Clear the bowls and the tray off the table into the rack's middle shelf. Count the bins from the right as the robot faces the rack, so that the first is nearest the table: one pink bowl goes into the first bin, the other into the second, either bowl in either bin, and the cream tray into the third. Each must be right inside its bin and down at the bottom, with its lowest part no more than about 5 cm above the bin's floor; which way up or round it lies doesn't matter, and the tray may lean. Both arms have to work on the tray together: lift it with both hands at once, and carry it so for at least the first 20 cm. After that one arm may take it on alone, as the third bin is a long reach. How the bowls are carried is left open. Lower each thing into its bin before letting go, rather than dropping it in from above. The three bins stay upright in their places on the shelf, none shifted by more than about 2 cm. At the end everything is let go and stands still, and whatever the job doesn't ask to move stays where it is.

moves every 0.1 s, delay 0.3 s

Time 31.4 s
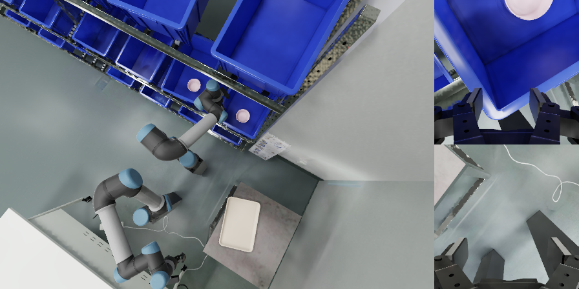C579 R436802138503600498402503482069 L510824379519597486549478416046

R565529487511479489487 L558499379498518501500
R577534485513475488492 L554500377497518501500
R585538484514472486500 L550502376495518501500
R589540483515471485500 L543506374491518501500
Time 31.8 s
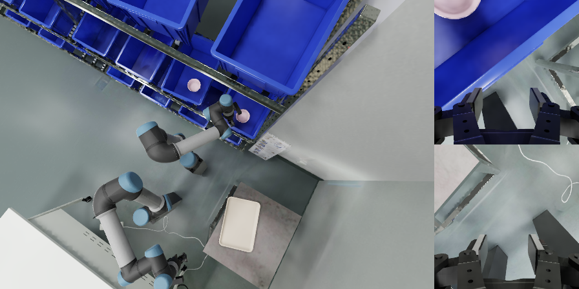C579 R443806137508600503404508474037 L527824351515597481537477410046

R592541483515470485500 L536509373487517501500
R593542483515470484500 L526515370482517501500
R593542482515469484500 L518520369478517501500
R593543482515469484500 L511524367474517501500
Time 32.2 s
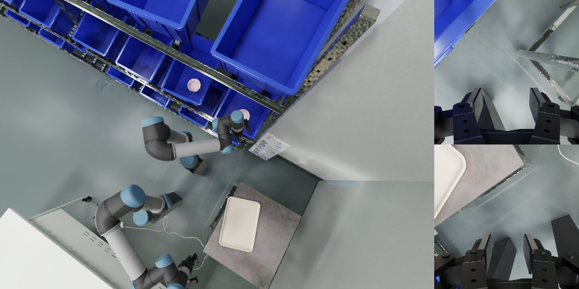C579 R463815133516597517413522455032 L539825321510596475523473406046

R593543482515469484500 L506527367471518501500
R593543483516469485500 L502528366470518502500
R593543483516470485500 L500528366469518502500
R592544484516470485500 L499529367469518502500
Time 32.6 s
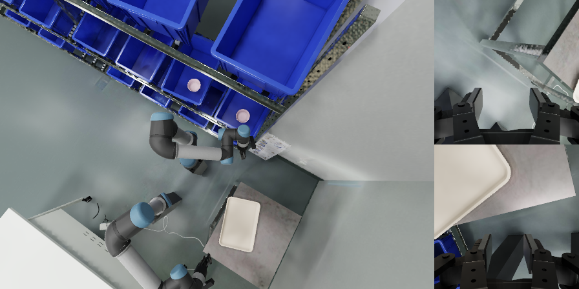C579 R482823129522592532429537441032 L545829294506592461512460409046

R591544484516470485500 L499529368469517502500
R584548485514472486500 L498533376471516502500
R577551487513475487500 L497537384473515502500
R562556490511479489500 L495545401478513502500
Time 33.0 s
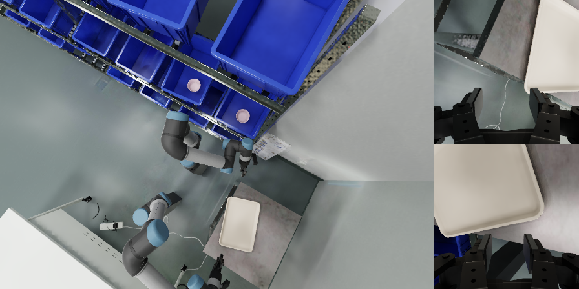C579 R507835123522583551454555431032 L546836257496577436498436423046

R550559492509483492500 L495551415482511501500
R534558495506489494500 L494553437488507501500
R521556498504493497500 L494553454492505500500
R512546500502496498500 L495544470495503500500
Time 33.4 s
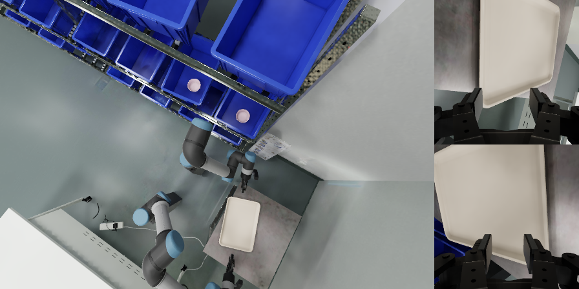C579 R525846119518574564476567430032 L546845229486560422491420440046

R506537501 L497536480
R504525501 L498524488
R502515501 L500514493
R501509501 L500507496
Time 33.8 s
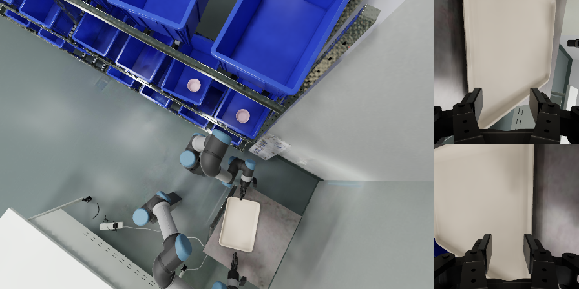C579 R531858118516571568483570431032 L545856217482554418489416447046

R501506502 L501503497
R501504502 L501501498
R500503502 L501500498
R500503502
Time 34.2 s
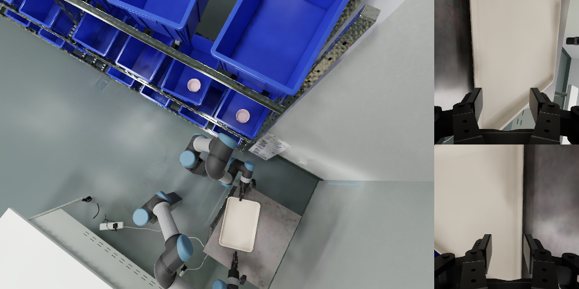C579 R532863118516571568484570431032 L544862215481553417488415448046

R500502502
hold
hold
hold
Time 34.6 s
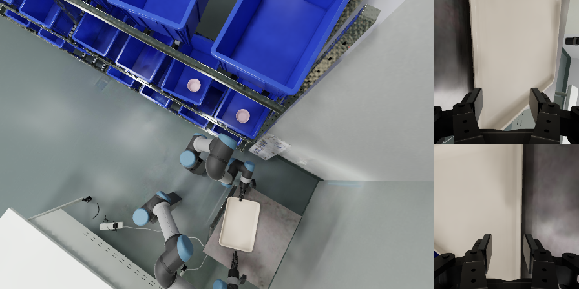C579 R532864118516571569484570431032 L544862214481553417488415448046

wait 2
R501500502 L499503500500499500500
R503501505 L499507500
R504505507501499500500 L498513500501498500500
R505509510 L498520500
R504514508 L498520500
R503517505 L498519501
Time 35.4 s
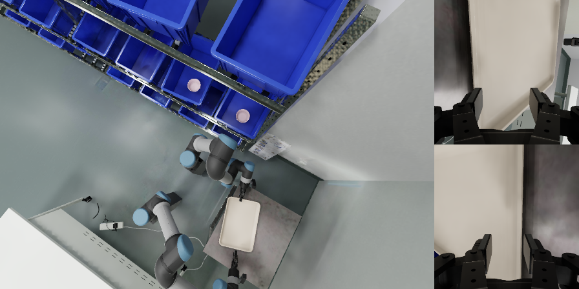C579 R533865119516571569485571431032 L544863214481553417488415449046

R502516503 L498514501
R501514501 L499510501
R501509501 L499506501
R500506500 L499504501
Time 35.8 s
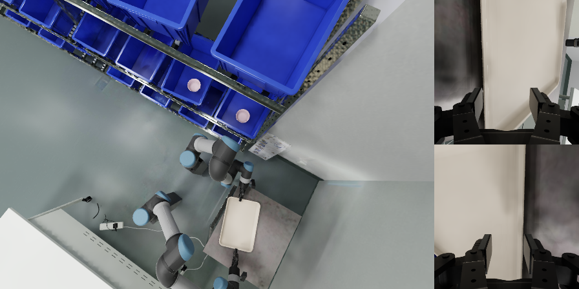C579 R533867121515570569485571431032 L544866214482553417489415448046

R500503500 L499502501
L499502501
hold
hold
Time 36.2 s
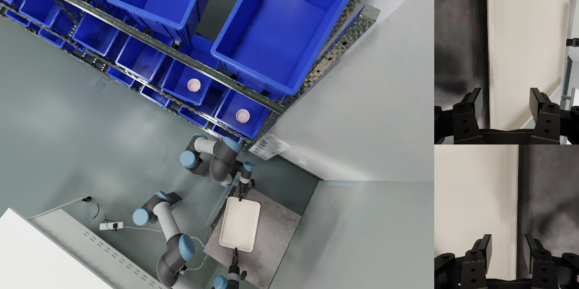C579 R534870121515570570485571431032 L544868214482553417489415448046

hold
R500501500 L500501500
R500502500 L500502500
R500503500 L500503500
R500503500 L500502500
R500503500 L500502500
R500503500 L500502500
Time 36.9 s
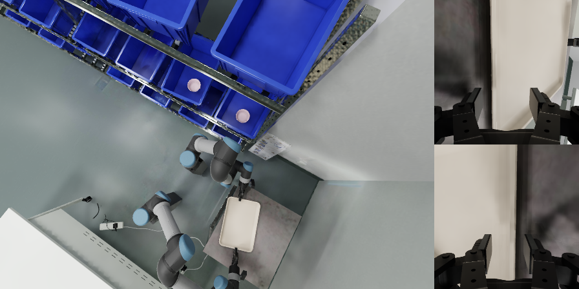C579 R534871121515570570485571431032 L544869214482554417489416448046

R500503500 L500503500
R500503500 L500502500
R500503500 L500503500
R500503500 L500503499
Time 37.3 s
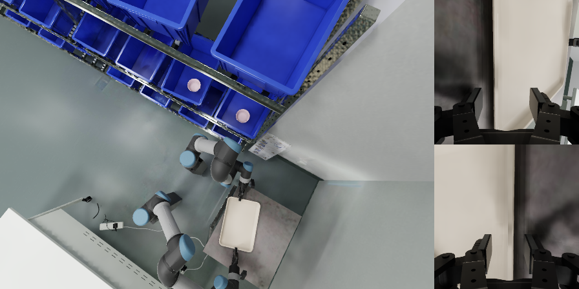C579 R534871121515570570485571431032 L544870214482554417489416448046

R500500500 L500500500
hold
hold
hold
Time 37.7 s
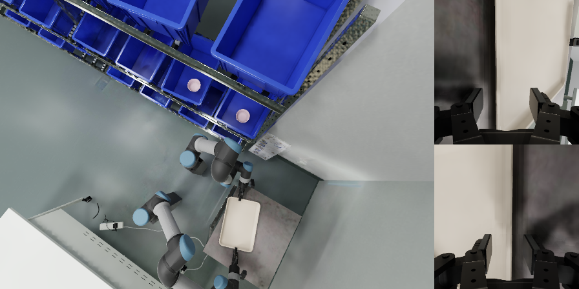C579 R534872121515570569485571431032 L544870214482554417489416448046

L501498500
L502497500
L503496500
R500499499 L503496499
R500498498 L503495499
R500498498 L503495499
R501498500 L503495498
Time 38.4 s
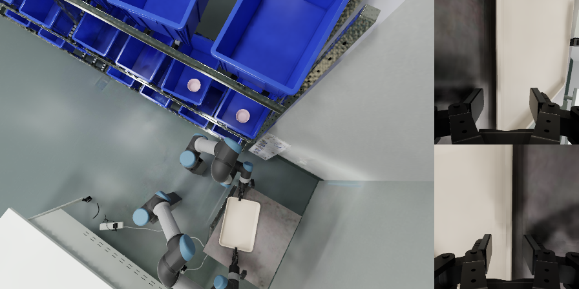C579 R534872121515570570485571431032 L544870214482554418489416447046

R501499502 L503495496
R502500506 L502495491
R503500510 L501495487
R503500512 L500496484
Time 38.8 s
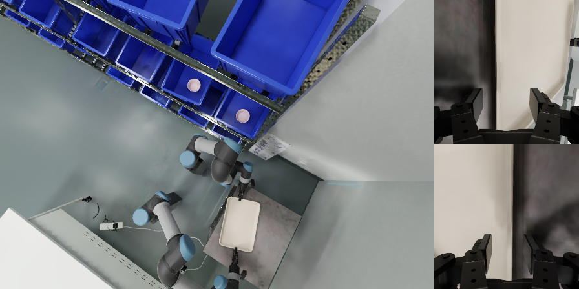C579 R534872121515570570485571432032 L544870214482554418490416447046

R503499512499499499500 L499496482499501499500
R503499509 L499497484
R502498506 L499497486
R502498503499500499468 L500498490499500499460
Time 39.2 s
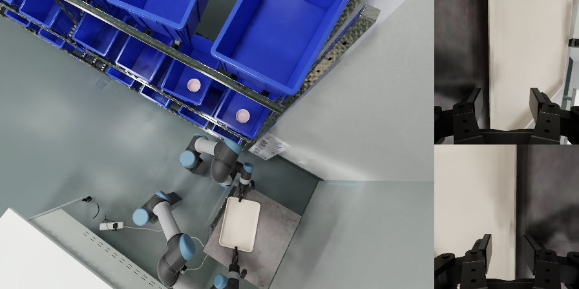C579 R534872123515570570485571432032 L544869212482554418489416447046

R501498502499500500468 L501498493499500499460
R501498501499500500468 L501498496499500499460
R501498501 L501498497
R501498501499500499477 L501498497499500500467
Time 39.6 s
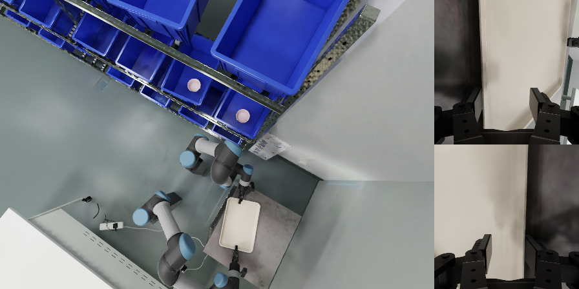C579 R534872125515570570485571431032 L543869209482553417489415448046

R501498501500500499484 L501498498499500500482
R501498500500500499483 L502498499499500500490
R501498500500500499483 L502498499499500500490
R501498500 L502497499499500500490
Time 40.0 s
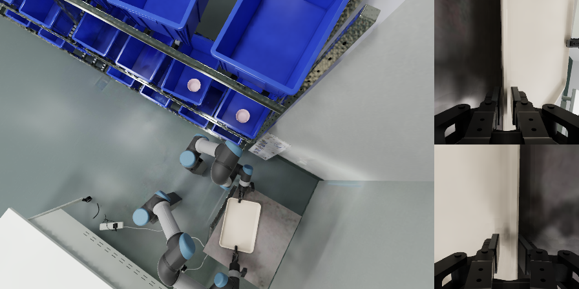C579 R534872125515571569485571431017 L543869208482553417489415448010

R500498500 L502497499
R500498500 L502497499
R500498500 L501497499
R500498500 L501497499
R500498500 L501497499
L501497499
L501497499
L501497499
L501497499
L501497499
L501497499
L501497499
R500494502 L501491501497501500490
R499490503 L500486502496501500490
R497480508502500499490 L498472507495500500490
R496471513503500499490 L497459511494500500490
R495460522505499499490 L493443520495499500490
R494452531506498499490 L489432528495499500490
R494448543506496499490 L484426540496497500490
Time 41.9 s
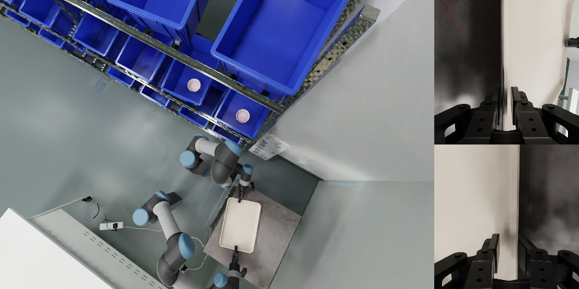C579 R534871125515571569485571431017 L543868209482552417489415449010

R495447552506494499490 L479424549496495500490
R497449563506492499490 L475428560498493500490
R498452571505491499490 L471433568499491499490
R499456578505489499490 L469438574501490499490
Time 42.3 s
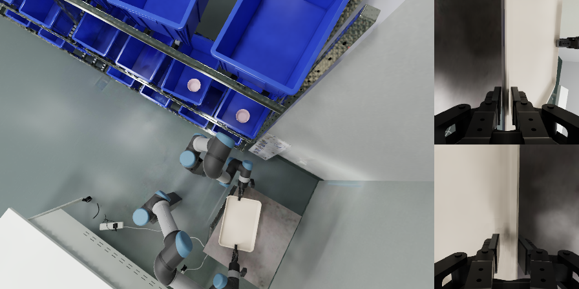C579 R533860132515567573486574434017 L540854215483549415491413452009

R500458583505488499490 L467441578502489499491
R500459586505488499490 L465443580503489499491
R500460588505487499490 L465444581503488499491
R500461588504488499490 L465446580503488499490
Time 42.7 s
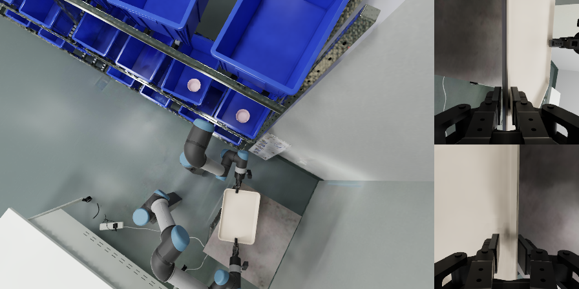C579 R533849148510564577491577437017 L534838231489549414494413451009

R500462587504488499490 L465447579503488499490
R500465580503489500490 L468452571503490499490
R500469572503490500490 L472456563503491498490
R500475557503492500490 L478464549502493498490
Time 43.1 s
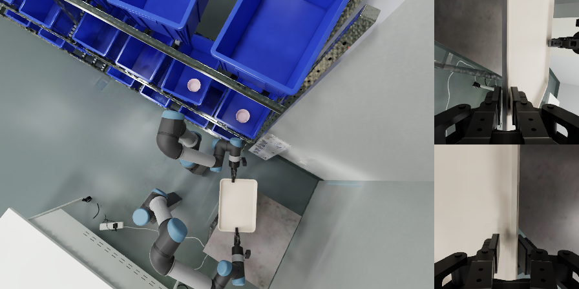C579 R533840165504561579497580439017 L528827248496551414499414449009

R500480544502494499490 L483471537501495498490
R500486529501496499490 L489479524501496498490
R501490519501497499490 L494485514
R501493511 L497489507
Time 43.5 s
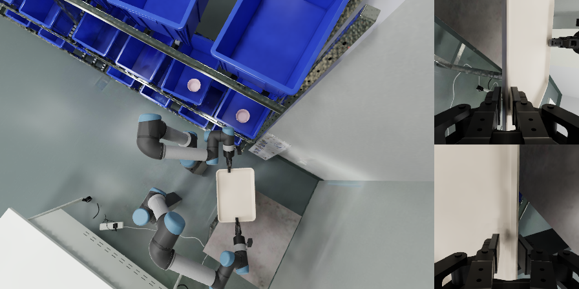C579 R533832185496558581502581442017 L520816267504554416503416446009

R501495507 L499492503
R501496504 L500493501
R501497503 L501494501
R501497503 L501494500
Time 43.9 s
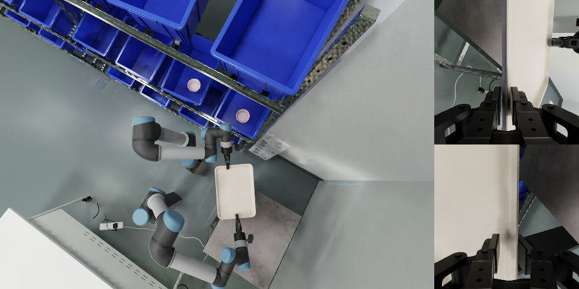C579 R533830190494557582504582443017 L518813271506555417504416445009

R501497503 L501494500
R501498503 L501494500
R501498503500500499530 L501494500
R501498503500500499530 L501494500
R501498503500500499530 L501495500
R500498503500500500530 L501495500
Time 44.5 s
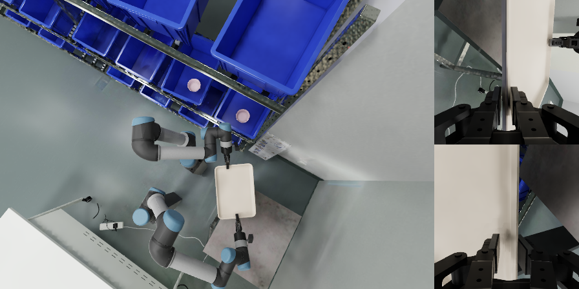C579 R533830190494557582504582443017 L518813271506555417504417445009

R500498503500500500527 L501495500
R500498501500500500512 L501495500
L501495500
L501496500
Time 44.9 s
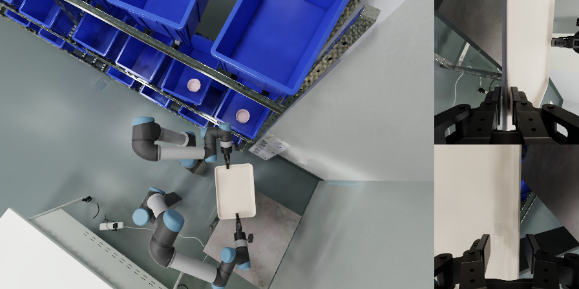C579 R533830191494557582504582443041 L518813271506555417504417445009

L501497500
hold
hold
hold
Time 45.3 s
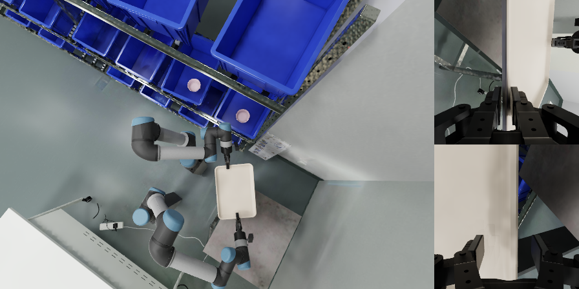C579 R533829191494557582504582443046 L518812271507555417503416445009

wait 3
R501498496 L497500506500499501490
R501496494 L495499512500497501490
R501491486 L490495526499494500490
R502487480 L485492539499490500490
R502481469 L478487558499485500490
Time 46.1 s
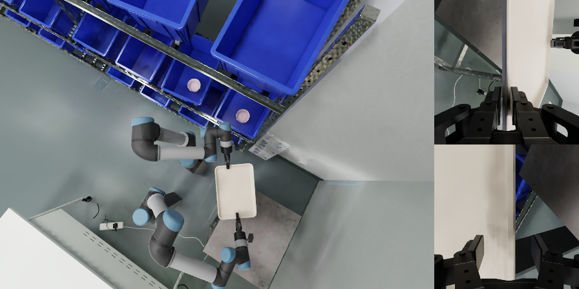C579 R533829191494557582504582443047 L518811271507555416503416446009

R503476461 L472484573499481499490
R504472455 L467481586499477499490
R504470452 L463479595499475499490
R504472455 L460478600499473499490
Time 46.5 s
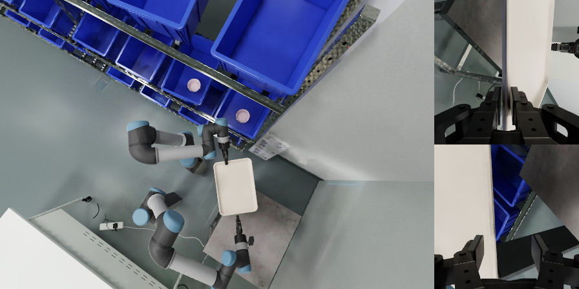C579 R534826188494557582505582443047 L516810278512554417507416446009

R503475458 L458477603499473499490
R502481467 L454478602499472500490
R502486474 L450479600499472500490
R501492482 L442481596499473500490
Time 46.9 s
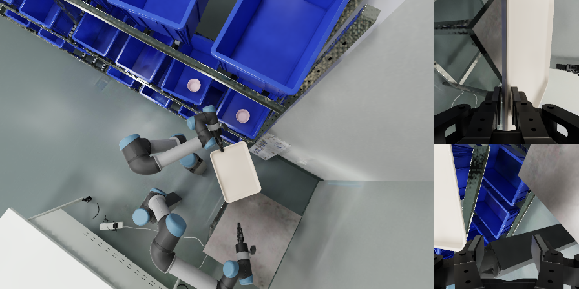C579 R534819178494557582505582443047 L508806300528553420517415449009

R501497489 L436482592499473500490
R500500493 L427484585499473500490
R500502496 L420486580499473500490
R500503497 L414487576499473500490
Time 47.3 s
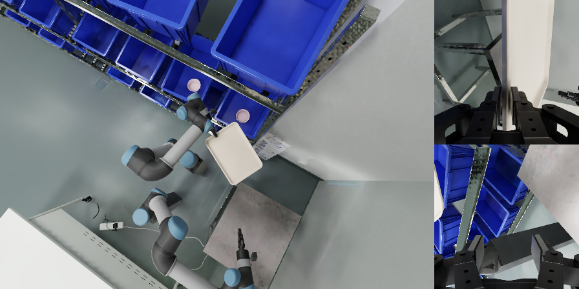C579 R535813170494557582505582443047 L496800327548553430529415456009

R500503497 L411488573499473500490
R500503498 L408489572499473500490
R500502498 L407489571500473500490
R500501499 L407489570500474500490
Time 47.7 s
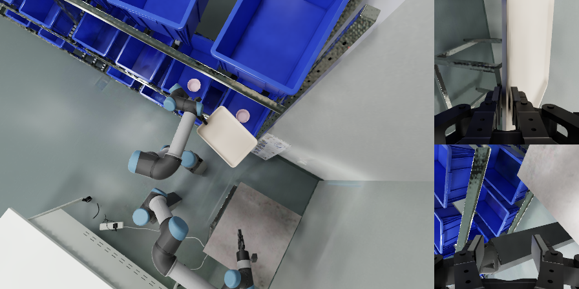C579 R535813169494557582505582443047 L478796348563552443538415464009

R500501500 L406490570500474500490
L406490570500474500490
L406490570499473500490
L406491571499472500490
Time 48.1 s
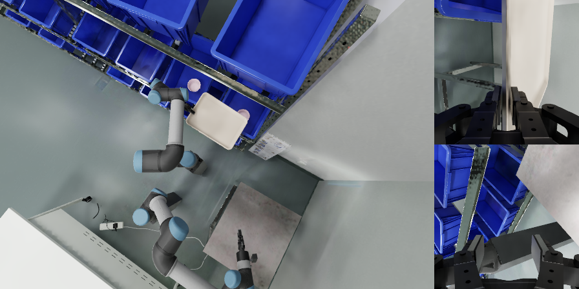C579 R535813168494557582504582443047 L457793366574552458545415473009

L406492571499472500490
L407494572499470500490
L407496573499469500490
L407499574500466500490
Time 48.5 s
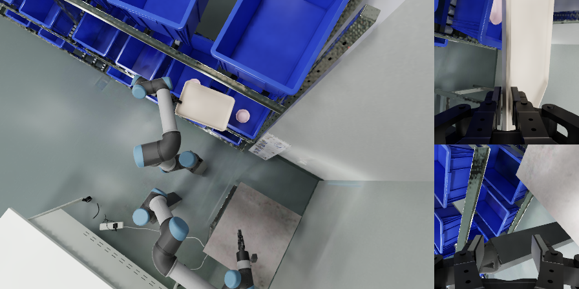C579 R535814168494557582504582443047 L435790383582552476550415484009

L407501574500465500490
L407503575500463500490
L407503575500463500490
L407503575499462500490
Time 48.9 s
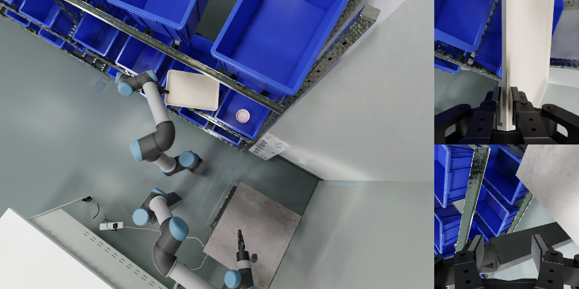C579 R535814168494557582504582443047 L413788401585553498553415498009

L407503575499462500490
L407503575499462500490
L407504575500462499490
L409504573500463499490
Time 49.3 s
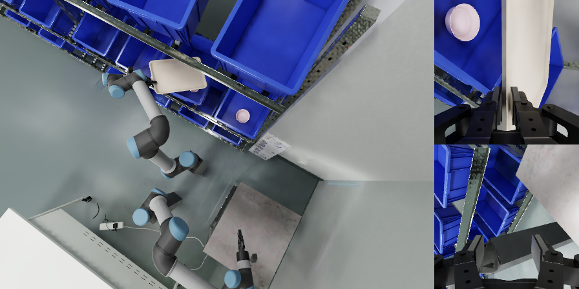C579 R535814168494557582504582443047 L391789420581553524551415514009

L411504572500464499490
L420503564500468500490
L429503557500471500490
L444503544500477500490
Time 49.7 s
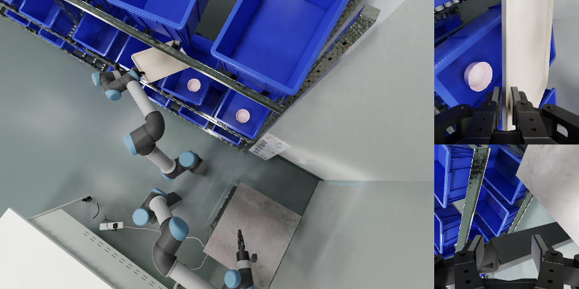C579 R535814168494557582504582443047 L368790438569554548544416530009

L457503534500482500490
L472503522500488500490
L483503514500493500490
L491503508500496500490
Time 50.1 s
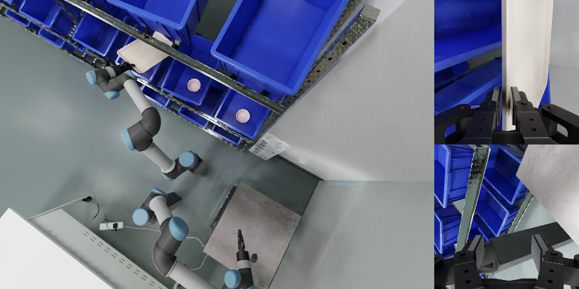C579 R535814169494557582504582443047 L351790452555554564536416540009

L495503504
L497503502
L498503501
L499502501
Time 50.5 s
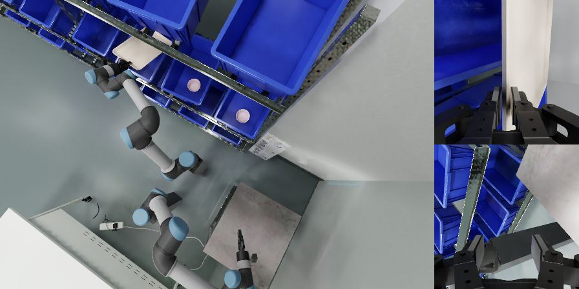C579 R535814169494557582504582443047 L346790456550553568532415542009

hold
hold
hold
hold
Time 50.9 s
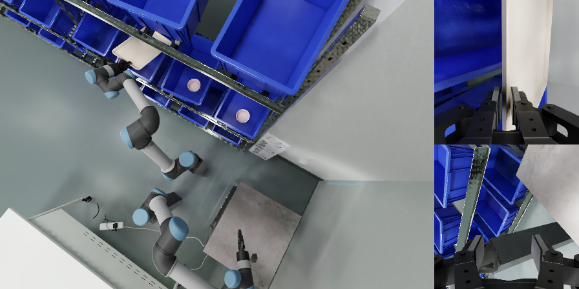C579 R535814169494557582504582443047 L346790456550553568532415543009

hold
L497502505
L494504510500499500490
L485510524499497500490
L478515536499496500490
L473524550498494500490
L471531561498493500490
L480542564497494501490
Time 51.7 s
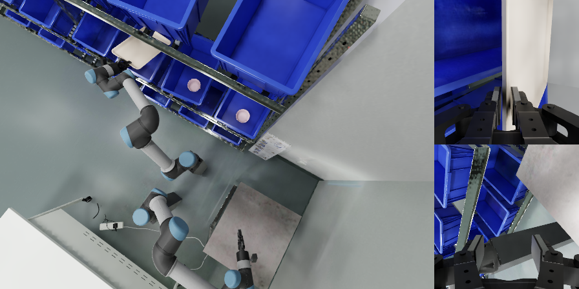C579 R535814169494557582504582443047 L344791458549554568532416543009

L489551565497495501490
L503562562497497501490
L515569558497498501490
L523575555497499502490
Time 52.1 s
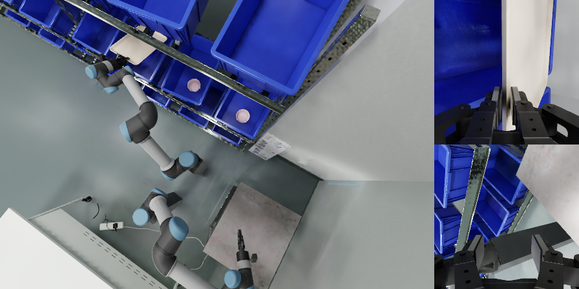C579 R535814169494557582504582443047 L337797470546555570530416546009

L528578554497500502490
L530577551498500502490
L530575548498500502490
L527568542497500502490
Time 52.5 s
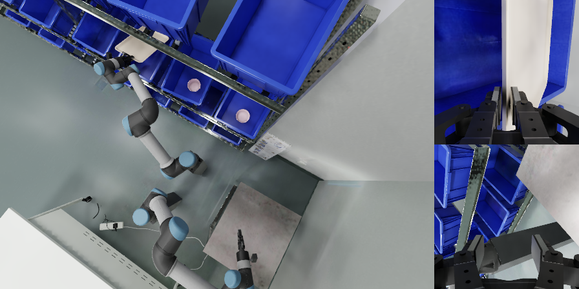C579 R535814169494557582504582443047 L338814486543557570529418549009

L524562536496500502490
L518552526493500504490
L513545518490500506490
L508537509485500509490
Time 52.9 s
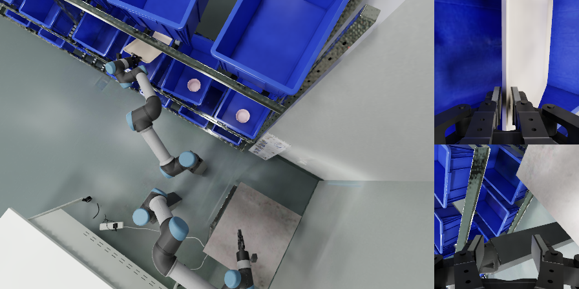C579 R535814169494557582504582443047 L345832497542560569531420551009

L504532503481501511490
L501531498478501513491
L500530495476501514491
L499534493475501514490
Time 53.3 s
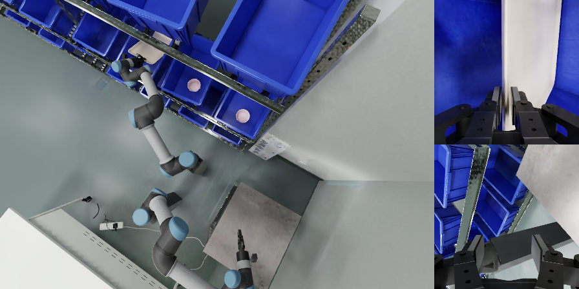C579 R535814169494557582504582443047 L347843502538567564534425557009

L499539492475501514489
L499546491476500513487
L500552491478500512486
L500554493481500511485
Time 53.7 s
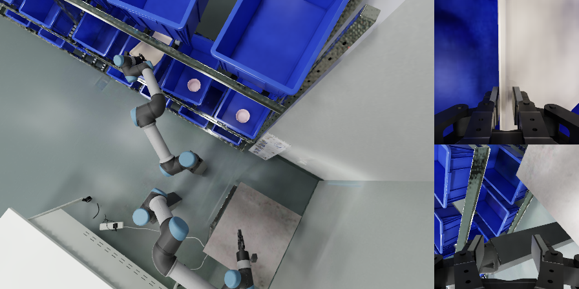C579 R535814169494557582504582443047 L347850501530581550542441569013

L501554494483501509484
L502546496487501507483
L502537497490501505490
L503527498493501503482
